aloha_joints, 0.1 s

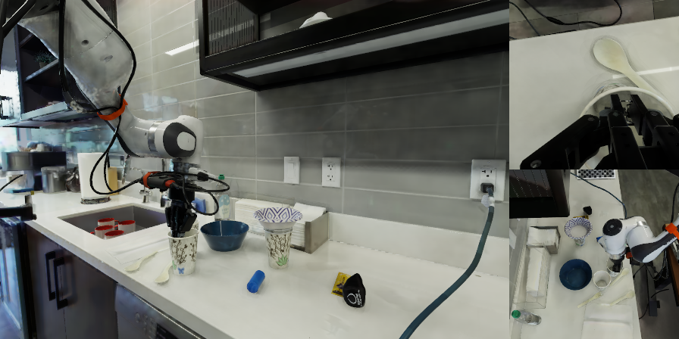R joints 10 5 11 -124 1 120 23, 464 187 98, -19 -1 -98, 1 100 -2, 16. Camera 113 -433 359, 74 67 -9, 67 -74 -1
[0.178, 0.095, 0.186, -2.168, 0.017, 2.093, 0.393, 0.18]

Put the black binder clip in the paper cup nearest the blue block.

[0.172, 0.116, 0.184, -2.180, 0.025, 2.147, 0.351, 0.00]
